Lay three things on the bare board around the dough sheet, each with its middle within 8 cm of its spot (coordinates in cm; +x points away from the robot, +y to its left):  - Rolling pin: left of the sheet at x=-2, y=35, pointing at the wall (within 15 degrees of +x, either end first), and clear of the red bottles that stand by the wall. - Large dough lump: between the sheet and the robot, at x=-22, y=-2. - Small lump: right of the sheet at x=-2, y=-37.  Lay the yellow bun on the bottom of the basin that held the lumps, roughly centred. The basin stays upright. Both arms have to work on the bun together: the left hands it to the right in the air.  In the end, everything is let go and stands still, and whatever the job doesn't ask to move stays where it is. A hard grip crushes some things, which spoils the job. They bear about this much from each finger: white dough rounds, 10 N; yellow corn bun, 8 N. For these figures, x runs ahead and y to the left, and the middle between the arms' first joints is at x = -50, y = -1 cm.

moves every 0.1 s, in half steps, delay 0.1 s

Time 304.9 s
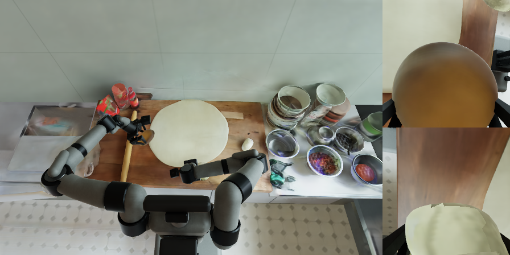C560 R500797347514598514482489598063e562716331 L443756379556582490512480403074e392682303

R459524502 L580492490502516482500
R468524501 L582490491502516482500
R480522497 L581490493502516482500
R485518501 L583488493502516482500
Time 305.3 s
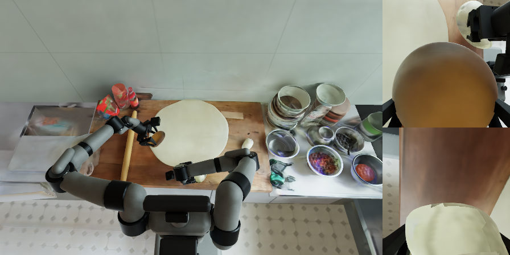C560 R495802346514598514483489598063e556719334 L458755377563576484500479402074e393684307

R487512502 L584488492502516482500
R487508502 L584488492503516480500
R485504501502496505527 L582488491503516480500
R485504501502496505527 L582488491503516480500
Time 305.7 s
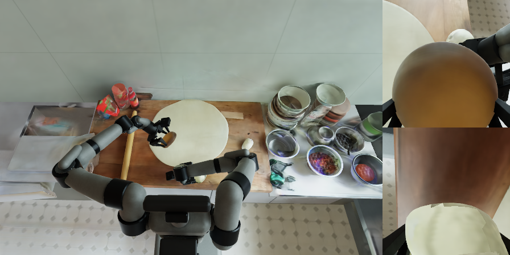C560 R495803347515598514483488598067e555721333 L472753375570568477488480403074e395688312

R489504502501498503517 L580488490502514482500
R487502500 L577488491504514482500
R489488496 L558490493503510486500
R495476496e497478508 L541492498502508488500
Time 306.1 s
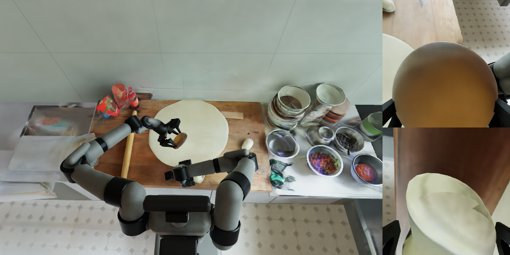C560 R494803347514598515482488598088e555720334 L486751372574561471477482404074e397693317

R497442490e500450513 L521494501503504492500
R496414494501498503500 L512496502
R499396510505488510495 L505498504
R510398519506480513495 L505498504
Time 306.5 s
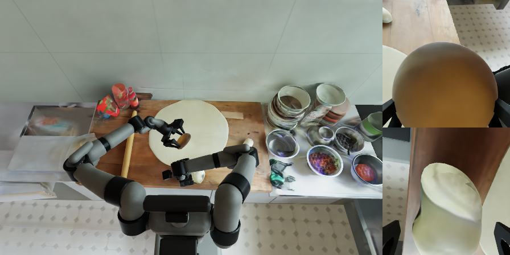C560 R491791345509598516480486597088e555709335 L489750372575559469474483405074e398694319

R530400536508470518495e557304442 L505498504
R533400546510462525495e570306398 L503498503
R542392562514460526495 L501498504
R539392563515460529495
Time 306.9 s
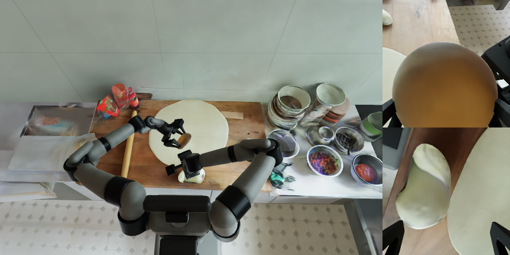C560 R493771351488597520459477588080e566678323 L489750372575558469473484405074e398694319

R541398553513460528495
R540398555511462527495 L501504496
R541398557511462527495 L501502496
R539400558513462530495
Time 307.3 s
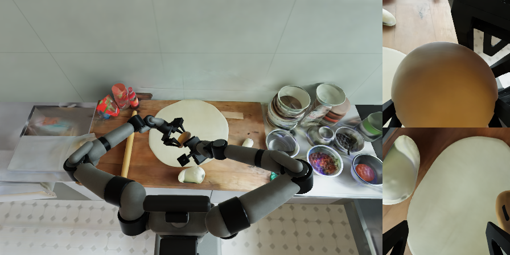C560 R497751359460590518441460570072e578667301 L489749373576558470474485405074e398694319

R534402559513462530495
R530408553511462527495
R516446533505472521495
R505482521500480513495
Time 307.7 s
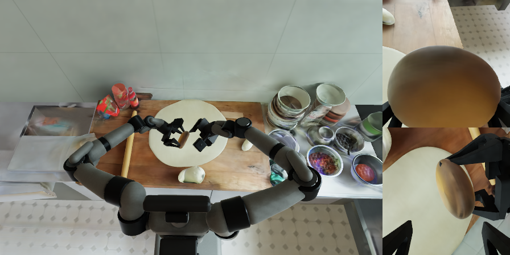C560 R502731371438578513435440547064e581667297 L489750373576558470474484405074e398695319

R493506508497490508495
R484510503
R493510502
R497506503
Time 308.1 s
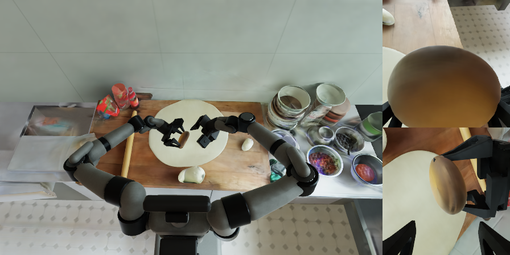C560 R502730372434575509435437543059e582669301 L489750372576558470474484405074e398695319

R499504502
R499504502
hold
R501504503
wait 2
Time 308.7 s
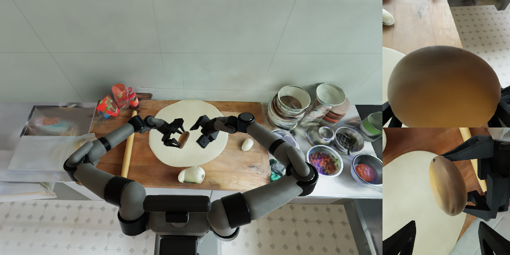C560 R502731372434575509435438543059e581670301 L489750372576558470474484405074e398695319

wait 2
R491508501499498497509
R485516501499498497509
R472534501498498495506
R465544502498498493500
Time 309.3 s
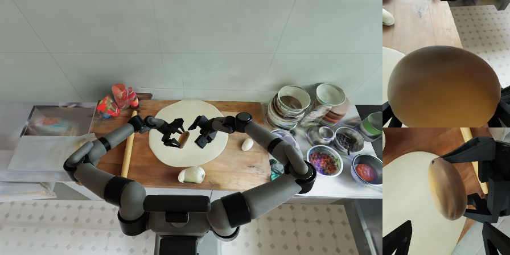C560 R499733373435576508434438543066e581671303 L489750372576558470474484405074e398695319

R460546500497496497500
R465538498
R479526499
R487524502
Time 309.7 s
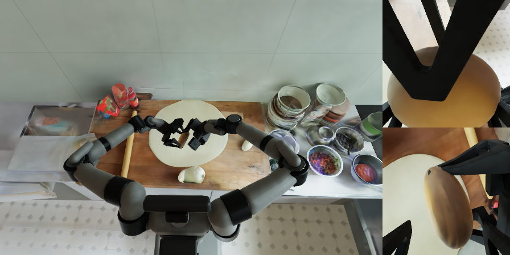C560 R492740373436577506432440542067e579673309 L489750372576558470474484405074e398695319

R487524500
R487524500
R490520499
R492516499
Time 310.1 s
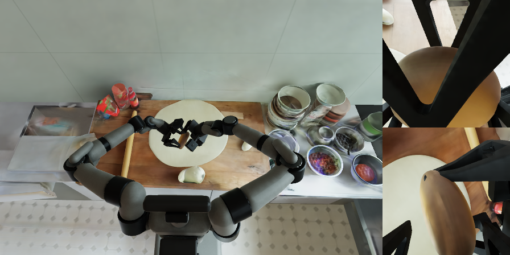C560 R490744374436577506432440542067e578675312 L489750372575558469474484405073e398695319

R496512501
R497510501
R497510501
R496512501
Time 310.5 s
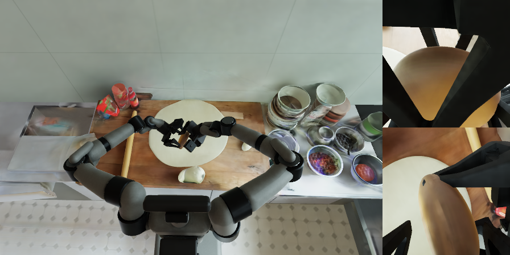C560 R488745374436577506432440542067e577676313 L489750372575558469474484405073e398695319

R496512501
R498510499
R500506500499500497495
R502502501499500497495
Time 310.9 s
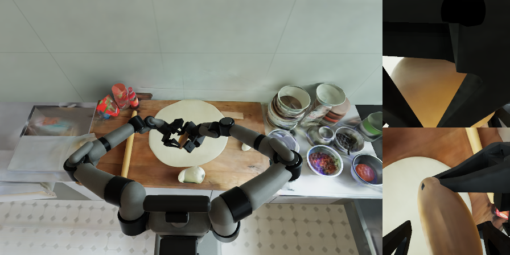C560 R487747374436577506432440542066e577677314 L489750372575558469474484405073e398695319

R503502499499500497495
R504502499498500499495
R504502499498500499495
R504502499501500498495
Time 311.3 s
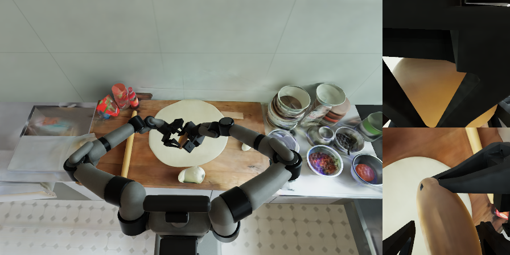C560 R487747374436577506432440542059e576677315 L489750372575558469474484405073e398695319

R503502499501500498495
R501502498498500499495
R501504498498500499495
R501502498500500500495
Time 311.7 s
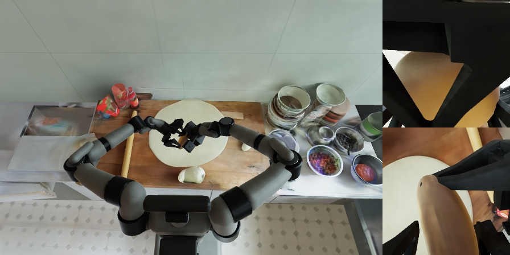C560 R487747374437577506432441542052e576677315 L489751372576558469474484405073e398695319

R500500500500500500495
R500500500500500500495
R500498500500500500495
R500500500500500500495
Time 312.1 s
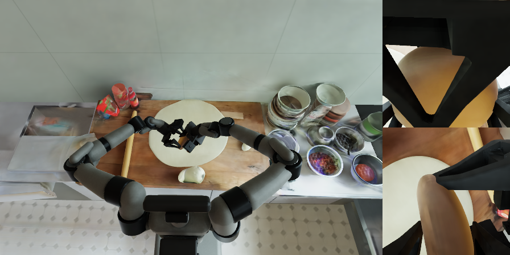C560 R487747374437577506431441542045e576677315 L489751372576558469474484405073e398695319

R500500500500500500495
R500500500500500500495
R500500500500500500495
R500500500500500500495
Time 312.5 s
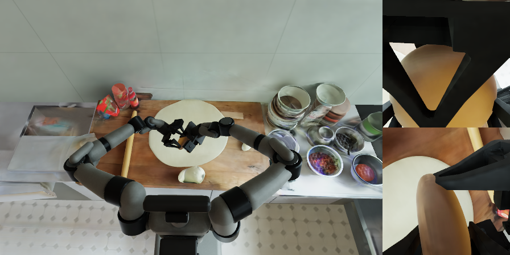C560 R487747374437577506431441542039e576677315 L489751372576558469474484405073e398695319

R500500500500500500495
R500500500500500500495
R500498500500500500495
R500498500500500500508
